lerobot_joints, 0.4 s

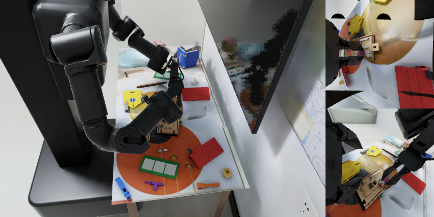R joints -13 -39 45 -112 -71 64 2, 218 3 110, -17 65 -75, 62 -52 -59, 108. L joints -20 32 -51 -98 158 -28 63, 346 50 52, -10 -49 -87, 98 -20 1, 18. Camera 194 -895 1032, 7 70 -71, 100 -9 0
{"right_j1.pos": -13.5, "right_j2.pos": -39.4, "right_j3.pos": 44.5, "right_j4.pos": -111.9, "right_j5.pos": -70.7, "right_j6.pos": 64.4, "right_j7.pos": 1.9, "right_grip.pos": 100, "left_j1.pos": -19.6, "left_j2.pos": 32.4, "left_j3.pos": -50.9, "left_j4.pos": -97.8, "left_j5.pos": 157.9, "left_j6.pos": -28.0, "left_j7.pos": 63.2, "left_grip.pos": 16}

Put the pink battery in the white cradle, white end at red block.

{"right_j1.pos": -13.5, "right_j2.pos": -39.4, "right_j3.pos": 44.5, "right_j4.pos": -111.9, "right_j5.pos": -70.7, "right_j6.pos": 64.4, "right_j7.pos": 1.9, "right_grip.pos": 100, "left_j1.pos": -21.4, "left_j2.pos": 30.7, "left_j3.pos": -54.2, "left_j4.pos": -98.8, "left_j5.pos": 153.3, "left_j6.pos": -33.4, "left_j7.pos": 64.9, "left_grip.pos": 0}
